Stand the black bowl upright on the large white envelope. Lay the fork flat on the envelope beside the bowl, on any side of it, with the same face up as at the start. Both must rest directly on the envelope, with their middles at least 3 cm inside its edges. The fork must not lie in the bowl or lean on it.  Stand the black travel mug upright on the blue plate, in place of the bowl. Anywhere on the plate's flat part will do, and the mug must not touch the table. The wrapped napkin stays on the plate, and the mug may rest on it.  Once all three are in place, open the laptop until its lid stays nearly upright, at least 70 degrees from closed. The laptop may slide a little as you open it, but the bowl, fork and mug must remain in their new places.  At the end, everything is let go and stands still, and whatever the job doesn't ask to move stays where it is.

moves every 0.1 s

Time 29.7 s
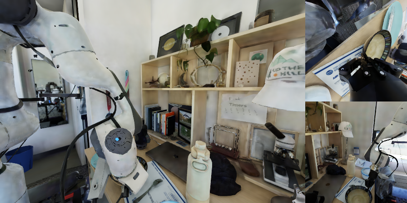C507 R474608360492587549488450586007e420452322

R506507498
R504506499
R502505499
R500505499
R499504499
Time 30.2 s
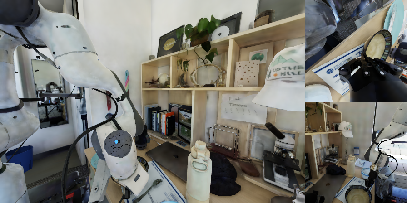C507 R476608359493586550487449585007e422453322

R499504499499500501529
R499504499499500501529
R499504499499500501528
R497503499499500501519
R496489493499500501510
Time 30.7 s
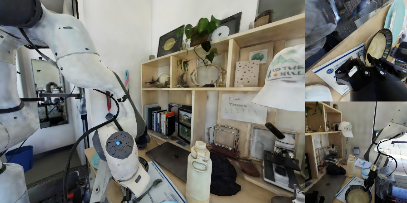C507 R476609359493586550487449585036e422453322

R497474486
R499451485498501500500
R498431487498502501500
R493433506496504501500
R487443521494506500500
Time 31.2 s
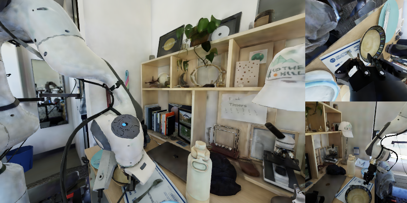C507 R481596358494587548489451587036e411450319

R481458533492506501500
R479474528493504502500
R482480528491505501500
R486483527490506501500
R489482531489507501500
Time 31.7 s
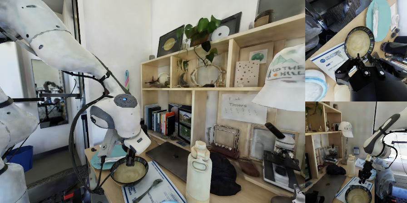C507 R478586372495590543496457590036e399448320

R491483525491506500500
R494480528492506500500
R496480529491507500500
R497478533490507500500
R497481528492506499500
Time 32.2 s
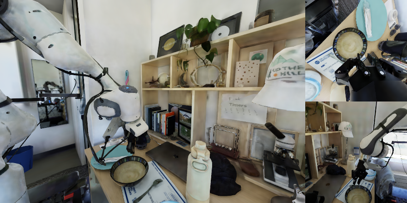C507 R477580386496593536503465593036e395448322

R497481529492506499500
R497482530491507499500
R498480534490507500500
R498484528491506500500
R498485529491506501500
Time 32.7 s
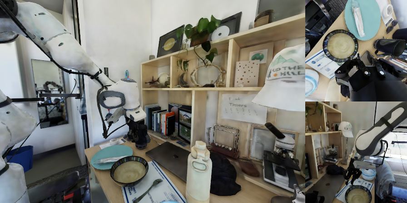C507 R476573400500596529509471595036e394448324

R498487530491507502500
R499486534490508502500
R500489527491506502500
R501491529491507502500
R502493531490507502500
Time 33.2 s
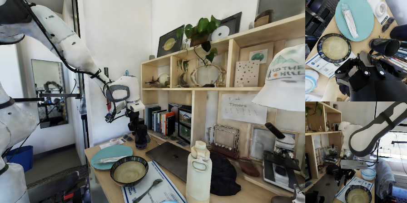C507 R475568414501598522516478596036e398449327

R503494536489508502500
R502496530491507502500
R503498533491507502500
R504501534490507502500
R504501538490508502500
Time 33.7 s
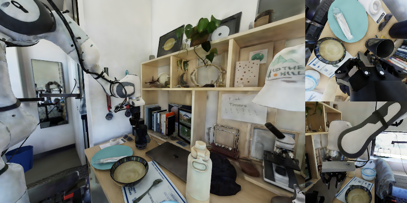C507 R474566428501599513523487596036e409451332

R503502534491507502500
R502503532492506501500
R503503527492505501500
R503503523493505500500
R503502519493505500500
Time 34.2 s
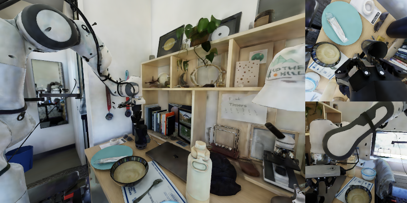C507 R474568440499600507529493596036e421456337

R504501514493504499500
R504500510494504498500
R504499508494503498500
R504499505494503498500
R504499505494503498500
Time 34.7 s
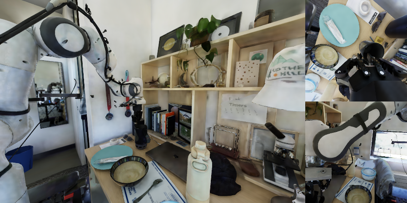C507 R474569446497600504531497595036e426459341

R504499504495503498500
R504498502495502497500
R504498499495502497500
R504497497496502497500
R504496495496502497500
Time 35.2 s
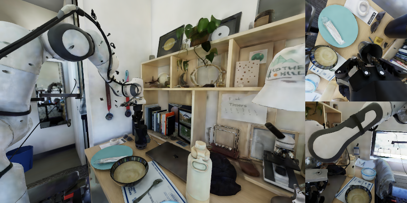C507 R474569448497600503532498595036e428461343

R504496494496501497500
R504496493496501497500
R503496493496501497500
R502497495497501497500
R501497496498501498500
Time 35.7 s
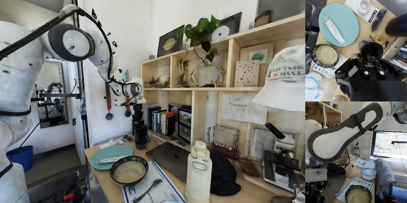C507 R475569447499600501533500594036e428461344

R500498497
R500498498
R501498498
R500499498
R500499498
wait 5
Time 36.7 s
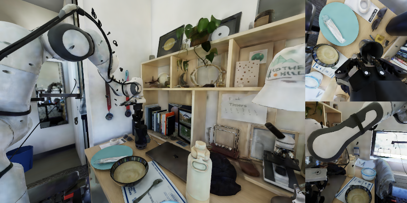C507 R475568447500600500534500594036e428461344

hold
hold
hold
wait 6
R499509501
R497517501
